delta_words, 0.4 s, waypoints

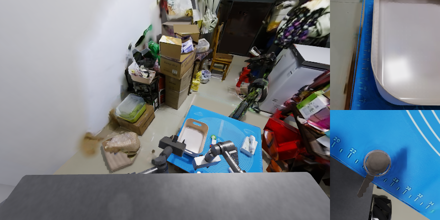R 242 834 219, 0 100 0, 98 0 18, 78. L 87 730 371, 38 63 68, 90 -7 -43, 78. Base. Camera 912, 0 75 66, 100 1 0

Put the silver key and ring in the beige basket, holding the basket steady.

R left 3 down 17 near 12 tipaway 0 close 26 L right 3 down 27 away 17 tipnear 1 close 35 B500500500
